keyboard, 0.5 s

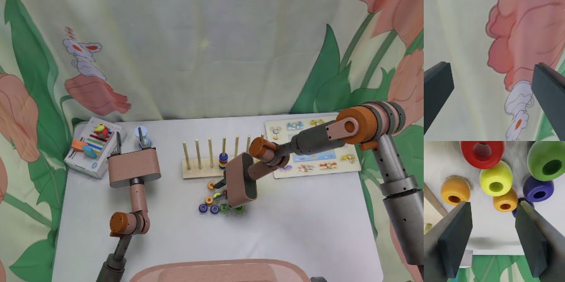R -7 1118 408, -58 82 -2, 5 1 -100, 33. L -277 996 555, -22 0 98, -98 0 -22, 59. Camera 1171, -2 88 47, 100 2 0

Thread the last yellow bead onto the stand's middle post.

R> d1 f22 s3
